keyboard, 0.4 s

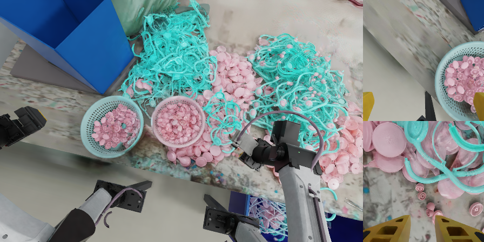R 236 643 66, -20 96 18, 59 -2 81, 21. L -434 442 107, -24 89 39, 83 -1 55, 94. Camera 752, 0 96 28, 100 0 0

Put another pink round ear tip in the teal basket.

R> d12 f41 s8 i1 j2 x1
